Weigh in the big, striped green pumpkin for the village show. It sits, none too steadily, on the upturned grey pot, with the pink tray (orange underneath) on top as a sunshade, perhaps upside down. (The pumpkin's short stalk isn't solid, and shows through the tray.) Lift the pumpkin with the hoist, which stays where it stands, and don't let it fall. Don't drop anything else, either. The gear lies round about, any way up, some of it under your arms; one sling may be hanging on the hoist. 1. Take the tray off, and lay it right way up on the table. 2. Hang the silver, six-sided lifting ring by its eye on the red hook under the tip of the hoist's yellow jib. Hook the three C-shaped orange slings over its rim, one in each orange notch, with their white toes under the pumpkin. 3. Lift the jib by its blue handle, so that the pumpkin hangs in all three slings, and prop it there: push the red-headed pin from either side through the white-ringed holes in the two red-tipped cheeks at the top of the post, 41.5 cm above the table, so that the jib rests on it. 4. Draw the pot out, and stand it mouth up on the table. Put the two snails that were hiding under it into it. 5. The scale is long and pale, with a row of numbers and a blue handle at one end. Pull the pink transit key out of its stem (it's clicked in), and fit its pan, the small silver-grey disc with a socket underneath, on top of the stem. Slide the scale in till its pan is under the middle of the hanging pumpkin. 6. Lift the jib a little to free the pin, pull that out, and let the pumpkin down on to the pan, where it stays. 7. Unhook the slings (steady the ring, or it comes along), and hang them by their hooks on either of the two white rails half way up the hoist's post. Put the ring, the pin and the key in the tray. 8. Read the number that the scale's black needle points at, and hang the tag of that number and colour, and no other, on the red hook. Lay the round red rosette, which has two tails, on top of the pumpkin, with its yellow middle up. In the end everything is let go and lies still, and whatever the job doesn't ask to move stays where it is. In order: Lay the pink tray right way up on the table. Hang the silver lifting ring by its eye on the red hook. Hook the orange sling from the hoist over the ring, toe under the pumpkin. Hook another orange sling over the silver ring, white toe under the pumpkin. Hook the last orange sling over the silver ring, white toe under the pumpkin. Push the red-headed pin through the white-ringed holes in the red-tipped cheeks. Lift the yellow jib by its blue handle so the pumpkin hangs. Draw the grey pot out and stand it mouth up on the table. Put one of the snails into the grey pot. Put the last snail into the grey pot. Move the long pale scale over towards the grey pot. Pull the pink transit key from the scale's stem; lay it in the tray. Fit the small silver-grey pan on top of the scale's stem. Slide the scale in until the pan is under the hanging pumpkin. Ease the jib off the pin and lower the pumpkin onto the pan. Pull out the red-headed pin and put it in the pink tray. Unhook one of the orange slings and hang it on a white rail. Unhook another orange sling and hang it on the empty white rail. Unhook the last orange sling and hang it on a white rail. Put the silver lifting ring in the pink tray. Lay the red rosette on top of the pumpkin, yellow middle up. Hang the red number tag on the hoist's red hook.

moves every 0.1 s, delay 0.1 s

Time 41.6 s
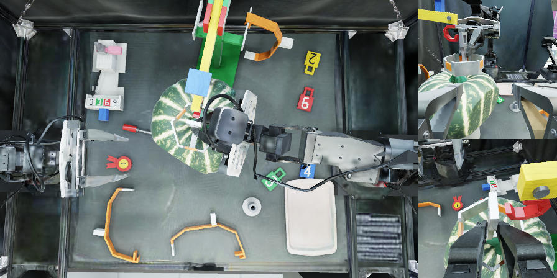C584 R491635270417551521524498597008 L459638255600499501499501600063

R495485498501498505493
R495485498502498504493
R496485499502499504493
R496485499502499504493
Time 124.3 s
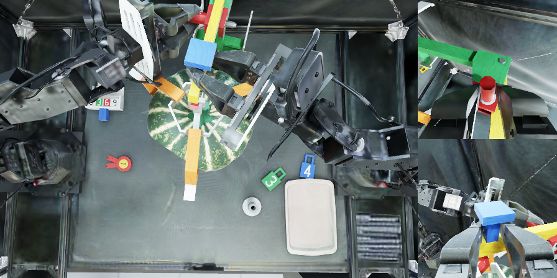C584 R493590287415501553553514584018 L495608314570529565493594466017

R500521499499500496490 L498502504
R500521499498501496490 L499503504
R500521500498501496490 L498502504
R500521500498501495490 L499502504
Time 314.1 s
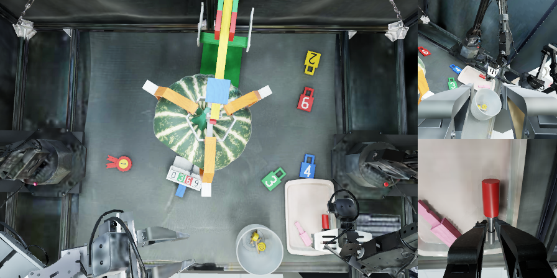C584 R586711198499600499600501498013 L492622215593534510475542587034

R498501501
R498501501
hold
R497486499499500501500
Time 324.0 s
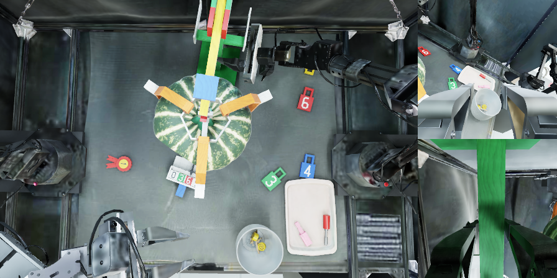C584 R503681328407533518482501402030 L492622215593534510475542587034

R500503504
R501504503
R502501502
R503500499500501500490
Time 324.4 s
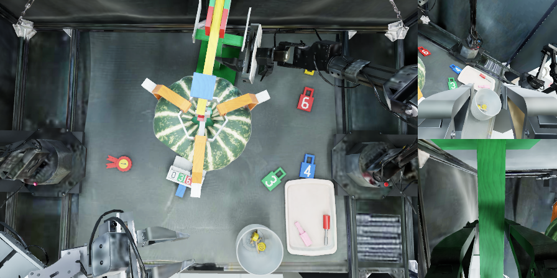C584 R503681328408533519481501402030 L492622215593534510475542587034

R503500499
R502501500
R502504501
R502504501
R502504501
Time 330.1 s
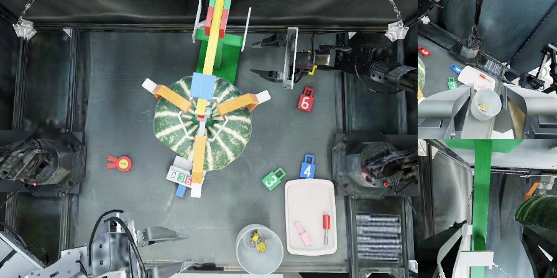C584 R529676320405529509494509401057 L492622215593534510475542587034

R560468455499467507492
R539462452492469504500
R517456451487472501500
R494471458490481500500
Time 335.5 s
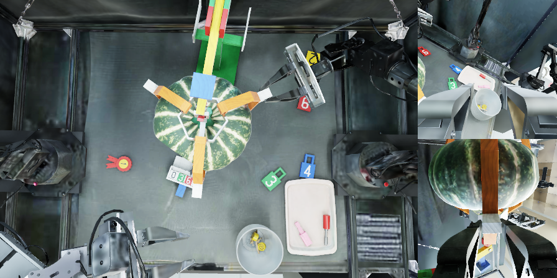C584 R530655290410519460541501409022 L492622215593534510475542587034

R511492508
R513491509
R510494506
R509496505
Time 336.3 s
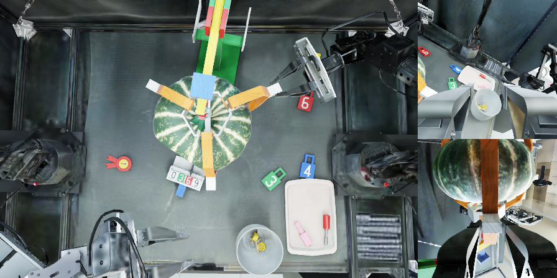C584 R535653293410518460541501409022 L492622215593534510475542587034

R504500500499500499490
R502500499
hold
hold
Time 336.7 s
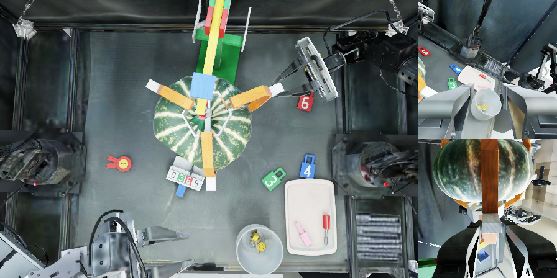C584 R536653293411519459542500409022 L492622215593534510475542587034

hold
R513499508500502500490
R525497516
R537499522501504501490
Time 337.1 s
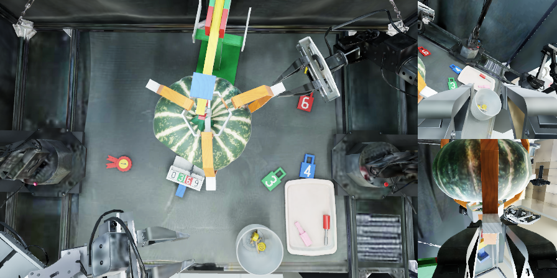C584 R538653294411519459541500409022 L492622215593534510475542587034

R541500524501504501490
R546510534499515502490
R550519543498526503490
R542530556494533500490
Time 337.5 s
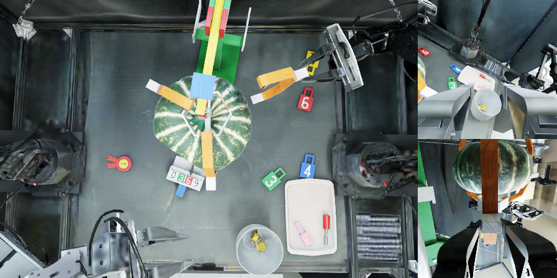C584 R553654304406517470530502405022 L492622215593534510475542587034

R530535564491534497490
R509536556496530494490
R494534547501526491490
R481522531502516493490
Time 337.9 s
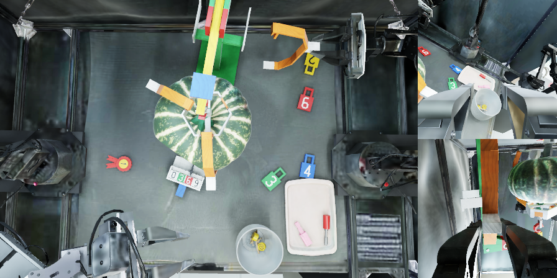C584 R562664325402520508492498400022 L492622215593534510475542587034

R472511517500507496490
R480506506
R490504502
R499503501
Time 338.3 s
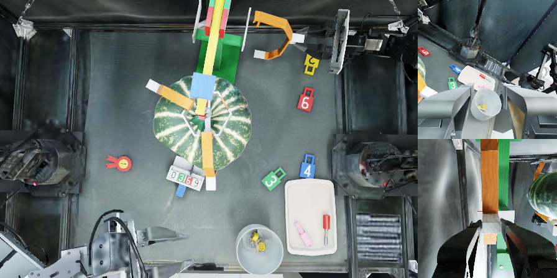C584 R554667331405525517483501402022 L492622215593534510475542587034

R500503501
R500503500
R500503500
R500503500
R500503499
R500503500
R500503500
R500503500
R500503499
R500503500
R500503500
R501503500
R500503500
R500503500
R500504499
R500503500
R497504501
R494505502499499499490
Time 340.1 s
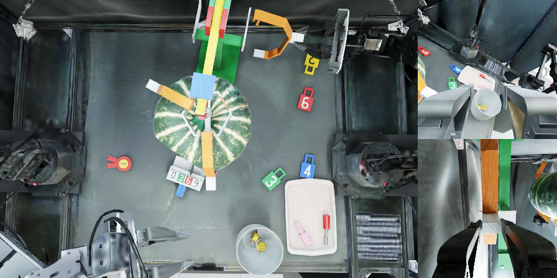C584 R554667331405525518482500402022 L492622215593534510475542587034

R491504501
R490502502
R490502502
R490502502
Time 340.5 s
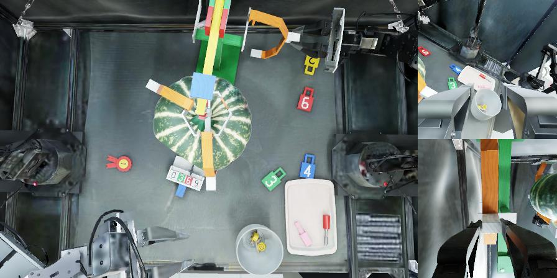C584 R551668332405525517483501401022 L492622215593534510475542587034

R494502502
R497502501
R499506499
R499510498
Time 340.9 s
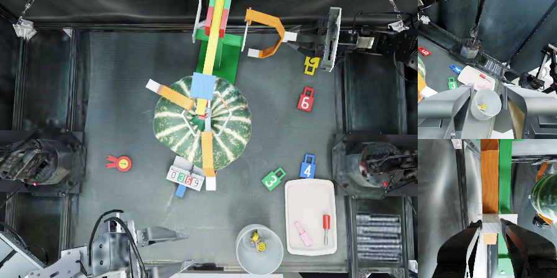C584 R550668332405525517483501401022 L492622215593534510475542587034

R500511498
R500511497
R501512496
R500510496
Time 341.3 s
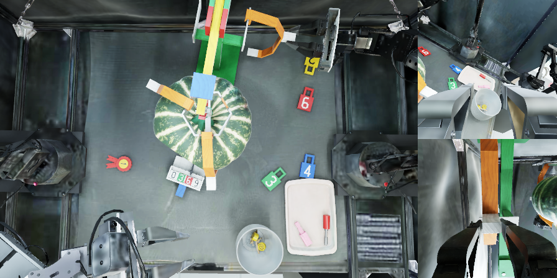C584 R549670333405525517482501402022 L492622215593534510475542587034

R501510496
R501512496
R501510496
R500506496
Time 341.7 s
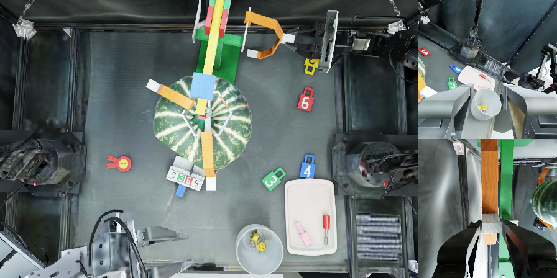C584 R550672333405525517482501402022 L492622215593534510475542587034

R500503497
R500504497
R500504497
R500504497
R500503497
R500504497
R500504497
R500503497
R500503496
R500503497
R500503496
R500503497
R500504497
R500504497
R500503496499500500524 L496498516494503495500
R500503497499500500524 L493496532488507491500
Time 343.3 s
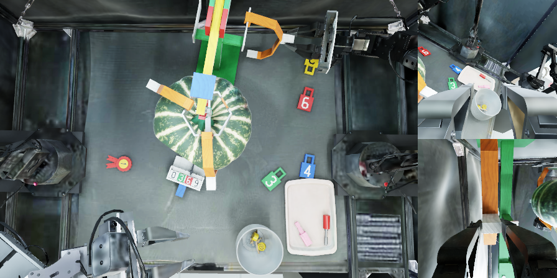C584 R549672333405525517482501402024 L492622216594534508476543587034

R500503497499500500517 L487497547482508488500
R500503497 L482502552479508488500
R513499495 L477511551478508489500
R526494494500500500500 L475517549478507490500
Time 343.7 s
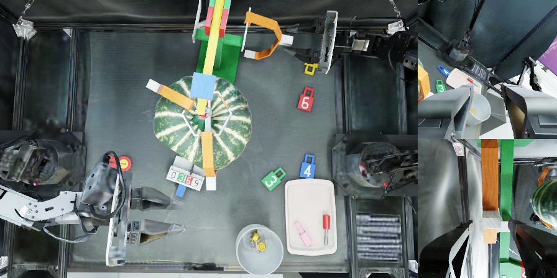C584 R550672332405525517483500402044 L488621231598521494491565575034

R536491495 L472522550479504491505
R538490494 L470525552480502492505
R523495493 L466529554482499493500
R509499493 L462533556484498494500
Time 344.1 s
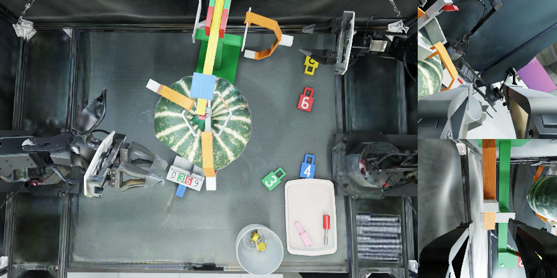C584 R560670331405525518482501402044 L478628250599508486502583556038

R501500495 L458536554486496494500
R500500496 L455536553487495493500
R500499496 L452537551488492491500
R500499496 L449536551487490489500
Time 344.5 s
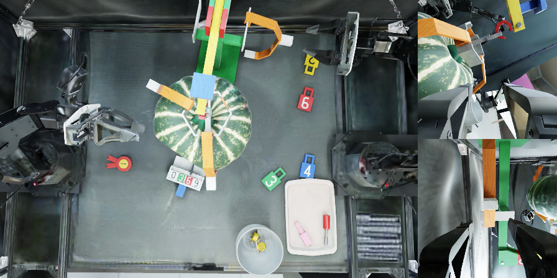C584 R561670331405525518482500402044 L465638268599499490505590544038

R500499496 L457536552483487487500
R500499496 L465538554478486485500
R500499497 L487543544475489489500
R500500497 L504547537473491494500
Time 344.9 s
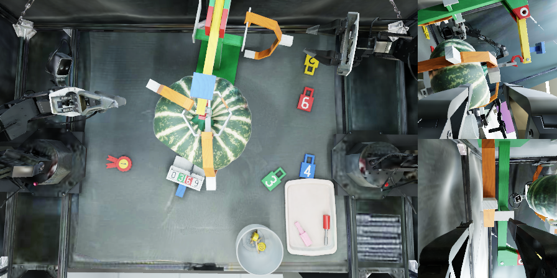C584 R561670331405525518482501402044 L450653289598483507514596525038

R500500497 L518535523480495498500
R500500497 L526520513489498500500
R500499498 L519507506496499500500
R500500498 L508503503
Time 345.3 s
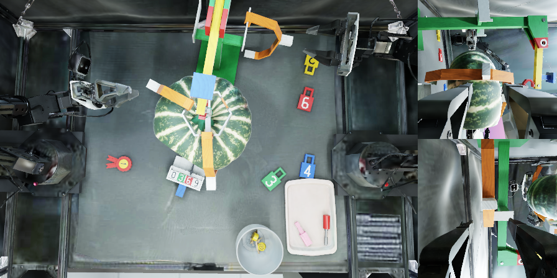C584 R561670330405525518482500402044 L455663296597484515516599505038

R500500497 L501501504
R500500498 L500501502
R500500497
R500500498
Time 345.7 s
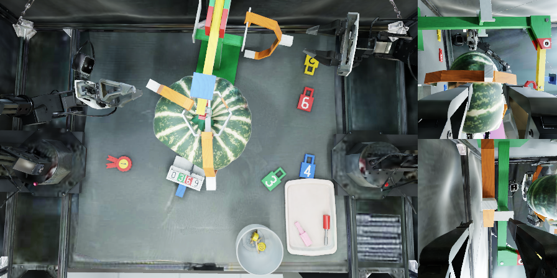C584 R561670330405525518482500402044 L457664297597484516516599505038

R500500498
R500500498
hold
R500500498
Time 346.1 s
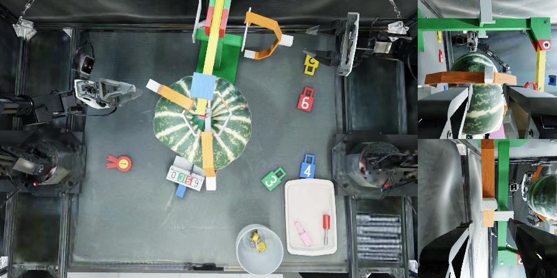C584 R561670330405525518482500402044 L457664297597484517516599505038

R500500497
hold
hold
hold
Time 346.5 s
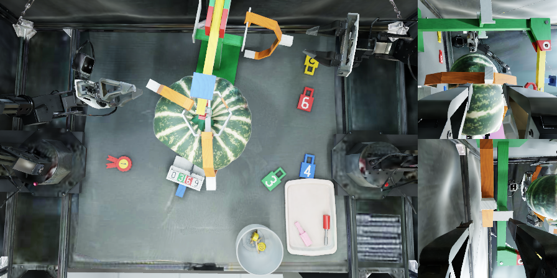C584 R561670330405525517482500402044 L457664298597484517516599504038

hold
L509497500501500500500
L518494501
L526492502
L527490505
L518491506
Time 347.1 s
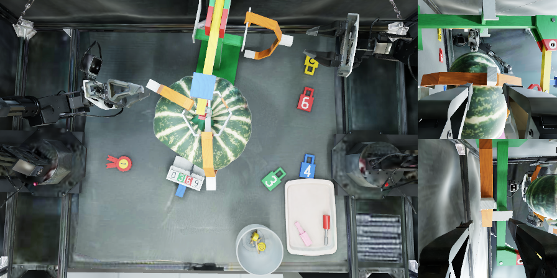C584 R561670330405525517482500402044 L463664297597485517514599503038

L514493505
L513494506
L510495505501500499468
L506495503501500499468
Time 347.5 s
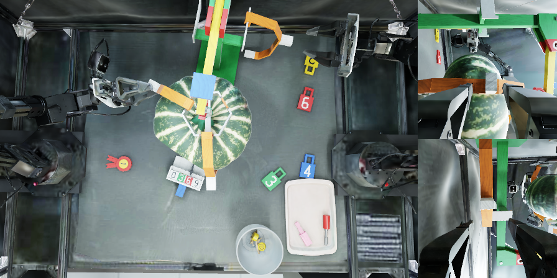C584 R561670330405525517482500402044 L467663298597485517515599504038

L503497504501500500481
L502498504501499500494
L501498504501500500494
L501498504501499500494
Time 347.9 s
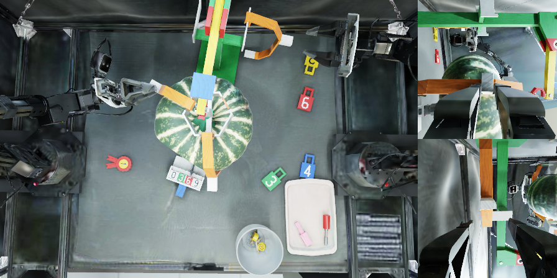C584 R561670330405525517482500402044 L468662298597484516515599504014

L500493503
L500488503
L499486503
L498484503
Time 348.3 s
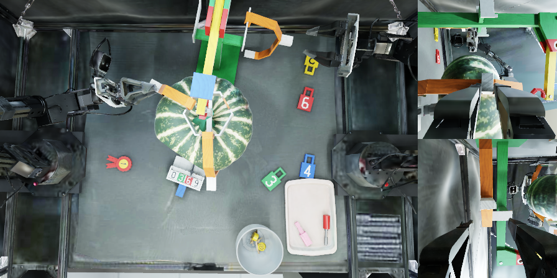C584 R561670330405525517482500402044 L468661298597485517514599504014

L498484502
L498484503
L499488503
L500493502
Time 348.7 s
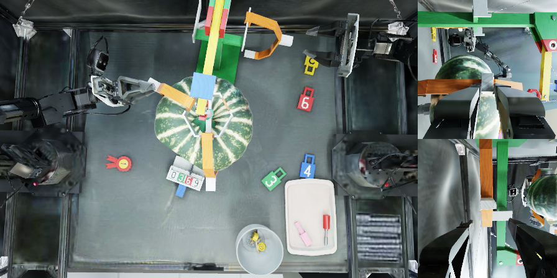C584 R561670330405525517482500402044 L468658297597485517514599503014

L500495503
L500495502
L500495502
L500495502
L500494502
L500495502
L500495502
L500496502
L500496502
L500496502
L500496502
L500496502
L500496502
L500496502
L500497503
L501498502
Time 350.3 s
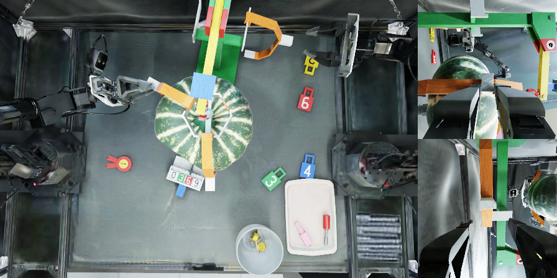C584 R561670330405525517482500402044 L468657298597485517515599504014

L500499502
hold
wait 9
L497497502
L493495505
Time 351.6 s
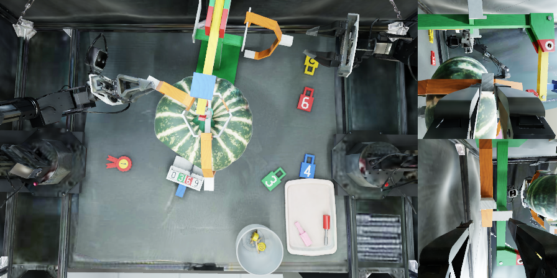C584 R561670330405525517482500402044 L468656298597484517515599505014

L490492507
L489494507
L492496504
L494497504
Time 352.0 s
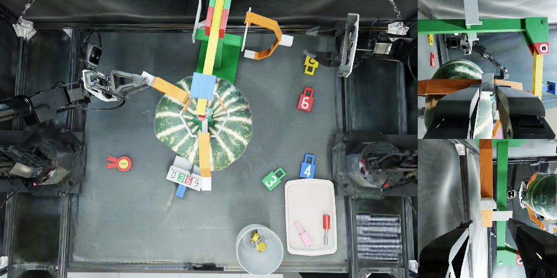C584 R561670330405525517482500402044 L465655300597484517515599506014

L494498503
L493498503
L492497504
L495498502
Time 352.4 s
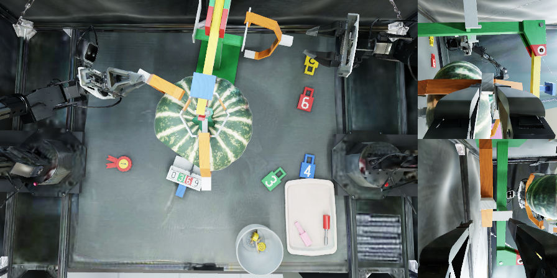C584 R561670330405525517482500402044 L463654302597484517515599506014

L498499500
L500500498499501500490
L500500498
hold
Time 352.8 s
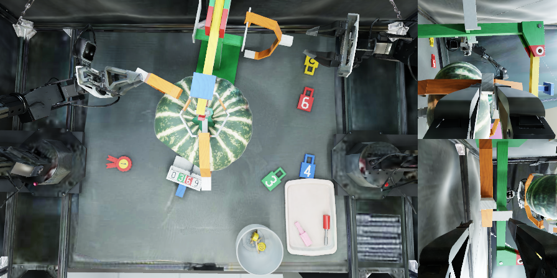C584 R561670330405525517482500402044 L462654302597484517515599506014

hold
hold
hold
hold
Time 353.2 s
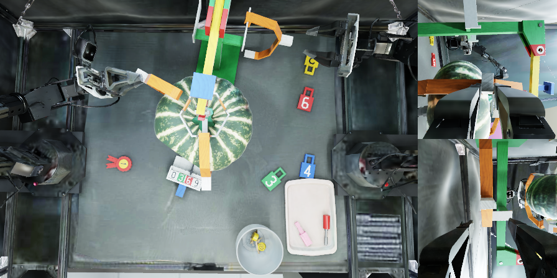C584 R561670330405525517482500402044 L462654302597485516515599505014

hold
L489499507
L479497514499499500490
L470499522499497500490
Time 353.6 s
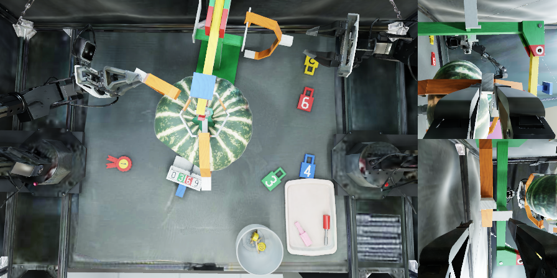C584 R561670330405525517482500402044 L460654303597484516515599504014

L468502524500497501490
L473508537498490502490
L478515550496484503490
L490521561494480506490
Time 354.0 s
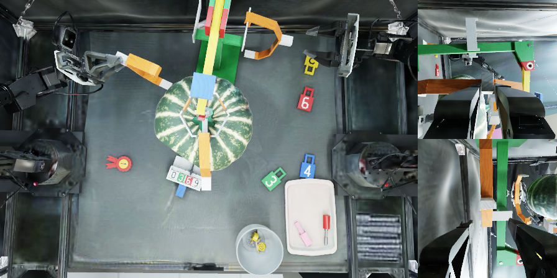C584 R561670330405525517482500402044 L449654314596485525514599504013

L499523569494479509490
L506525571494481509490
L511527568495485508490
L523523550498494505490
